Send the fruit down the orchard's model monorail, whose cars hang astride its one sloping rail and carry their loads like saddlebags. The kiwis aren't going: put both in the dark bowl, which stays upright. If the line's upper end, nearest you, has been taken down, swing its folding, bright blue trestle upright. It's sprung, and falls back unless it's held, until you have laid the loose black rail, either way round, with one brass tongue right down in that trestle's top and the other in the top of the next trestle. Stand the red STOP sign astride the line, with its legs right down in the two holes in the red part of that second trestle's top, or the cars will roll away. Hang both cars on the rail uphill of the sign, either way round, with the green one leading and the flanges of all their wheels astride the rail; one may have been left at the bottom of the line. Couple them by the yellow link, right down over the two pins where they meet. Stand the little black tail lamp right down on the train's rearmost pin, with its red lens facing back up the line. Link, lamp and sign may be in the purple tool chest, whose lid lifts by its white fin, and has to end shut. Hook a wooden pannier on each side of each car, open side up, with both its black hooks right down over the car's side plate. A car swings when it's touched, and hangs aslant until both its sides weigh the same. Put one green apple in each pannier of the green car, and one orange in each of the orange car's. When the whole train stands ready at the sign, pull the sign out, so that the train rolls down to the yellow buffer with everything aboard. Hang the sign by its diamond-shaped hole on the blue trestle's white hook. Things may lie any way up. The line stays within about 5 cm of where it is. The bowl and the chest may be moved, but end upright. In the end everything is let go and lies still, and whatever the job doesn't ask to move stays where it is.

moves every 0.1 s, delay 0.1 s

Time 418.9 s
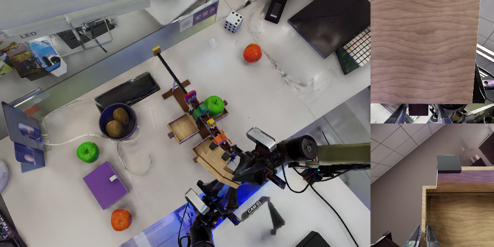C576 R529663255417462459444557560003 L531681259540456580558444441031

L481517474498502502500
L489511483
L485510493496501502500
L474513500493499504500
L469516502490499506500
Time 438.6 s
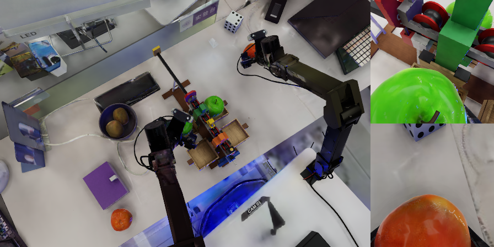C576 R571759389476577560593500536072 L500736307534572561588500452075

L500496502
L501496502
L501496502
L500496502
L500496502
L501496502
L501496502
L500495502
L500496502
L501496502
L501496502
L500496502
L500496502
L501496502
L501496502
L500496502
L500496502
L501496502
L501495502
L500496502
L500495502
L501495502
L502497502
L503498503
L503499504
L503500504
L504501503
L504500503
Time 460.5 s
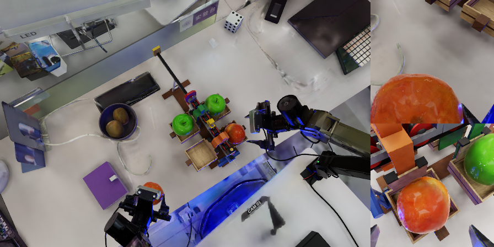C576 R557733300429571499499500600082 L476737249520568570596500473073

R500499498 L522490520502502500490
R500499498 L528487525502503500490
R500499498 L517491517
L516491517501501500490
L520488521502502501490
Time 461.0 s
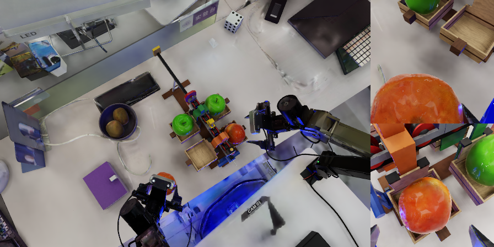C576 R557733300429571498498500600082 L486735257523568569595499469073

L527485526503503501490
L516489518503501501490
L516490518503501500490
L521490522503502500490
L528489527503504500490
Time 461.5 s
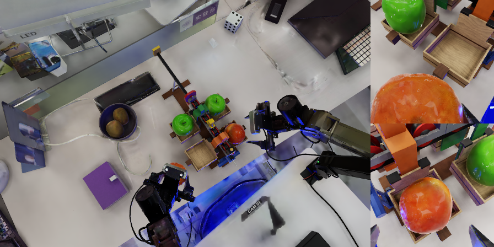C576 R557733300429571498498500600082 L497731265526568569594499465073

L516492519502502501490
L516496519502503501490
L518498521503503500490
L521498522503504500490
L516497519503503500490
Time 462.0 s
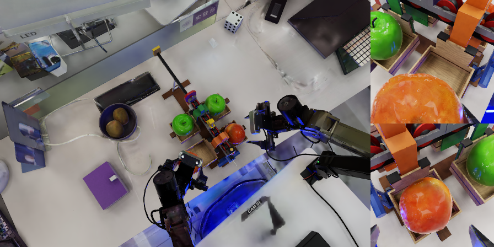C576 R557733300429571498498500600082 L508731274532567567591499458073

L509496513503502501490
L507498511503502501490
L507498511503502501490
L506499511503501500490
L505498509503501500490
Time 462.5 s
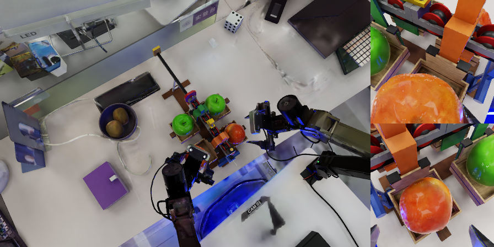C576 R557733300429571498498500600082 L514732279534567566589499454073

L504497509503501500490
L505498509
L505497509503501501490
L504497508503501501490
L501496506
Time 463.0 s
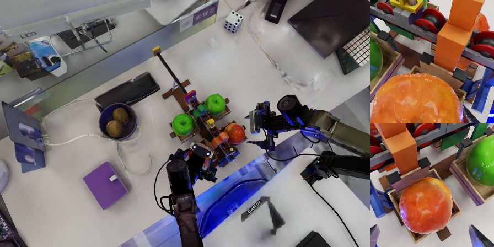C576 R557733300429571498498500600082 L516733281536566566588499453073

L500496505
L499495504
L499495504
L499495504
L499495504
L499496503
L499497502
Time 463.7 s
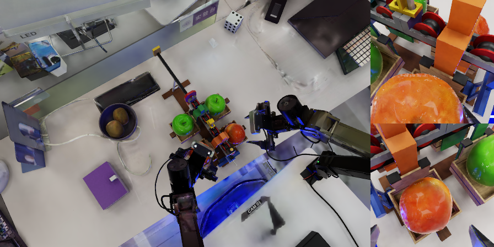C576 R557733300429571498498500600082 L517733282536565567588500452073

L499498501
L499498501
L500498501
hold
hold
L499498501
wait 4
L501501501
L503504502
L503506501
L503509500
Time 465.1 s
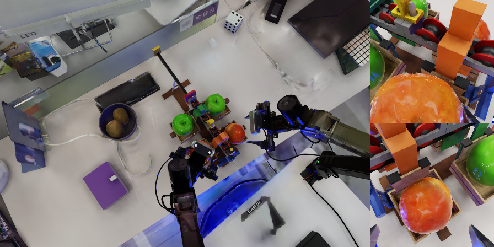C576 R557733300429571498498500600082 L517733283536564568588502452073

L503509500
L503509501
L502509500
L501510499
L500508499
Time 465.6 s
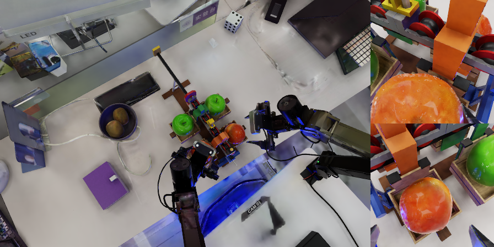C576 R557733300429571498498500600082 L518736283536564568588501452073

L500508499
L500509499
L500509499
L500509499
L499509499
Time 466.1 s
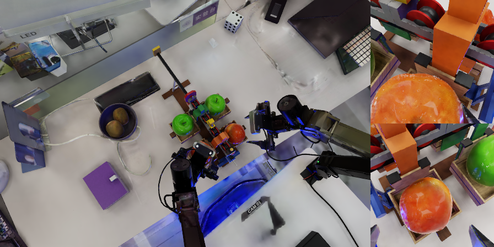C576 R557733300429571498498500600082 L518739283536564568588501452073

L500509498
L500506499
L500503499
L500502499
L501502499
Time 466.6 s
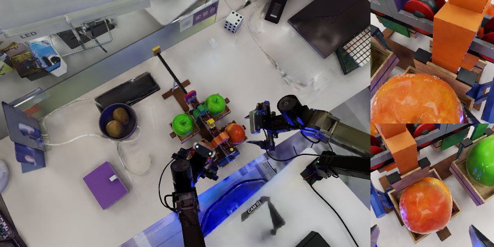C576 R557733300429571498498500600082 L518741283536564568588501452073

L501502499
L500502499
L500502499
L501502499
L501502499
L500502499
L500502499
L500502499
L501502499
L501502499
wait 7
L500500500500501499514
L500500500500501499512
L501499500500501499510
hold
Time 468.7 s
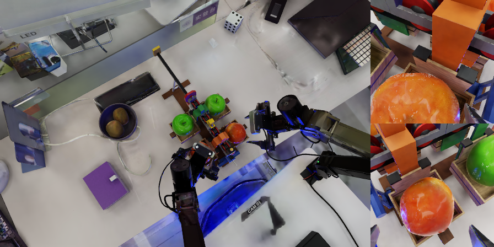C576 R557733300429571498498500600082 L518742283536565567588501452083

hold
hold
hold
hold
hold
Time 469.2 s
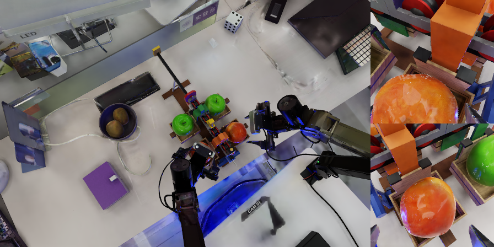C576 R557733300429571498498500600082 L518741283537564567588500452083

R500493511500505499500 L495492491
R500487523499510499500 L491485483
R491482526499514499490 L490481480
R482481522499515499490 L492485480
R477480519499514499494 L493489482
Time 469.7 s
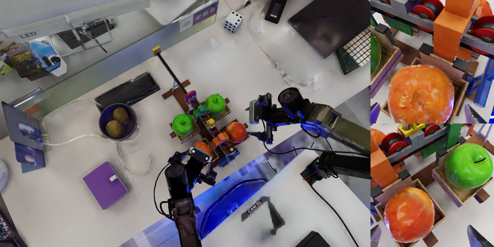C576 R554727307429571506509500600076 L515735278537564568588500452083

R476480518499514500495 L491489481
R475480516499514500495 L490488480
R474480515499514500500 L488487479499500501500
R474480515499514500500 L487486479
R473481515499514500500 L485485478
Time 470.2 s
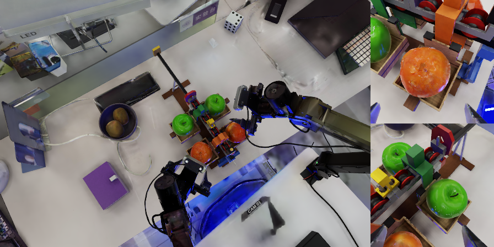C576 R541716314431570519528501596068 L509729269536565567588500453083

R473481514499514500500 L485486477
R473481514499515500493 L487488479
R473481514499515499493 L489489482
R473482514499515499500 L490490483
R473486514499516499500 L496494489
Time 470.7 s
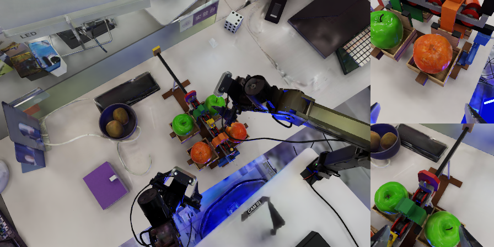C576 R526705320435569531546503589062 L502723261535565568588500453083

R472489514498518499500 L501498495
R478493511499516499500 L502499498
R481503509498517498500 L502499499
R481509509498520497500 L502499499
R487523505498519496500 L502499500
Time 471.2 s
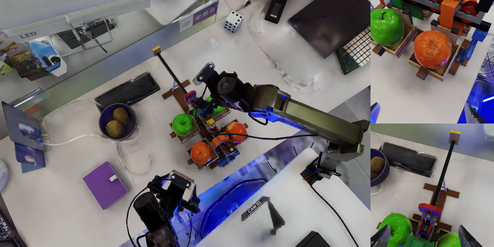C576 R512701325444571543565505576062 L501722259536565567588500453083

R497530502498516495500 L502499500
R501525501499513496500
R502520502499511497500
R502513501500508498500
R502511502501506499500
